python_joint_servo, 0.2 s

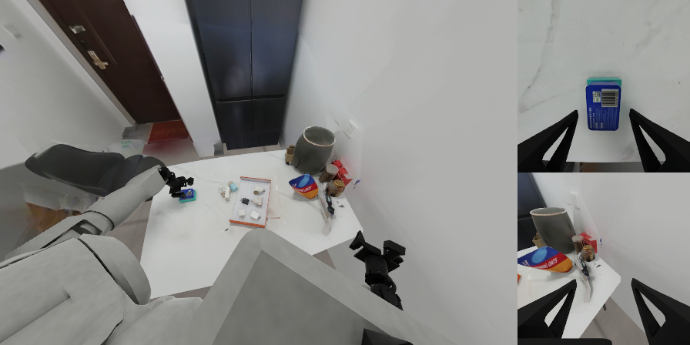R joints 31 -4 -2 127 -4 -26 -1, 444 -245 314, 94 -1 -34, 0 -100 2, 89. L joints -33 49 19 -75 -16 8 61, 261 697 83, 12 -13 -98, -76 -65 -1, 78. Torso joints -137. Base. Head 31 55. Camera 121 80 909, 50 29 -81, 51 -86 2
right.servo_j([0.547, -0.073, -0.038, 2.215, -0.069, -0.448, -0.013])
right.gripper.move(0.089)
left.servo_j([-0.571, 0.851, 0.338, -1.300, -0.271, 0.133, 1.070])
left.gripper.move(0.078)
torso.move(-0.137)
base.move(0.000, 0.000, 0.000)
head.move(0.546, 0.952)

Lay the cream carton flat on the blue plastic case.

left.servo_j([-0.608, 0.863, 0.379, -1.345, -0.261, 0.152, 1.089])
left.gripper.move(0.080)
